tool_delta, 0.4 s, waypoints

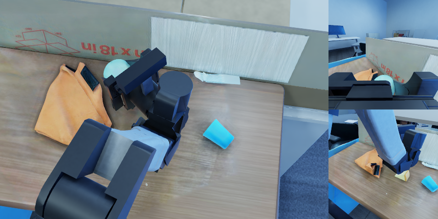R -99 765 418, -65 11 75, 76 -1 65, 56. Camera 823, 0 91 40, 100 0 0

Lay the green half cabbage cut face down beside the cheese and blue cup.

R521498470482497544495
